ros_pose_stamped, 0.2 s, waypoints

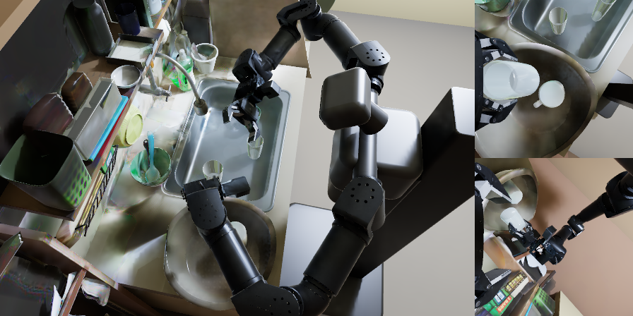R 360 12 444, 0 100 0, 69 0 72, 107. L 404 242 314, -2 -3 -100, -52 86 -1, 69. Camera 237 624 1336, 11 -51 -85, -98 -21 0
right_pose: {position: {x: 0.3602, y: 0.0119, z: 0.4439}, orientation: {x: -0.263, y: -0.657, z: -0.655, w: 0.265}}
right_gripper: {position: 0.1066}
left_pose: {position: {x: 0.4036, y: 0.2425, z: 0.3143}, orientation: {x: 0.267, y: -0.963, z: 0.011, w: 0.013}}
left_gripper: {position: 0.0686}

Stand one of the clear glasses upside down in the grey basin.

right_pose: {position: {x: 0.3603, y: 0.0119, z: 0.4439}, orientation: {x: -0.264, y: -0.657, z: -0.655, w: 0.266}}
left_pose: {position: {x: 0.4050, y: 0.2498, z: 0.3105}, orientation: {x: 0.268, y: -0.964, z: -0.001, w: 0.008}}
left_gripper: {position: 0.0524}
